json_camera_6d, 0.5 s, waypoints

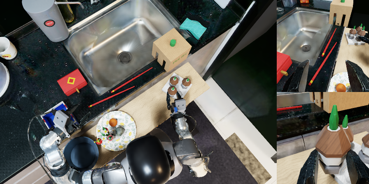R 166 5 1140, -18 -91 38, 98 -18 5, 38. L -218 71 908, 57 -66 49, 81 56 -20, 54. Camera 1070, 0 -30 -95
{"right": {"position": [0.166, 0.005, 1.140], "rotation": [-0.026, -0.379, -0.925, 0.983, -0.180, 0.046], "gripper": 0.038}, "left": {"position": [-0.218, 0.071, 0.908], "rotation": [0.140, -0.507, -0.850, 0.807, 0.556, -0.199], "gripper": 0.054}}

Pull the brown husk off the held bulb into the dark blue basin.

{"right": {"position": [0.038, 0.023, 1.070], "rotation": [-0.064, -0.356, -0.932, 0.672, -0.706, 0.223], "gripper": 0.000}, "left": {"position": [-0.218, 0.071, 0.908], "rotation": [0.140, -0.507, -0.850, 0.807, 0.555, -0.199], "gripper": 0.054}}
